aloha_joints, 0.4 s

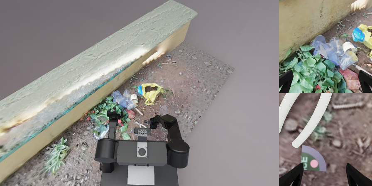R joints -46 8 110 -26 -33 34 5, 410 -114 22, 2 25 -97, 100 0 2, 65. L joints -5 -6 1 105 4 0 -33, 439 238 325, 92 1 -38, 0 -100 -4, 99. Camera -165 29 1596, 53 0 -85, 3 -100 2
[-0.082, -0.104, 0.011, 1.833, 0.067, 0.005, -0.574, 0.99, -0.796, 0.142, 1.927, -0.450, -0.569, 0.590, 0.091, 0.65]

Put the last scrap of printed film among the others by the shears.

[-0.082, -0.104, 0.011, 1.833, 0.067, 0.005, -0.574, 0.99, -0.778, 0.148, 1.937, -0.477, -0.564, 0.579, 0.099, 0.66]
